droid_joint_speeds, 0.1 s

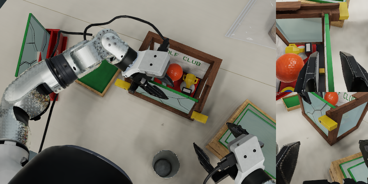R joints -13 -46 -10 -26 31 41 51, 278 -123 112, 49 76 -42, 84 -54 0, 83. L joints -71 44 -46 20 -35 20 -63, 331 12 108, 2 -84 -54, -100 -3 1, 29. Camera 99 -34 681, 32 17 -93, 46 -89 0

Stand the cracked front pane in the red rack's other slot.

[0.00, 0.00, 0.00, 0.00, 0.00, 0.00, 0.00, 0.00, 0.00, 0.01, 0.00, -0.01, 0.00, 0.00, 0.00, 0.69]
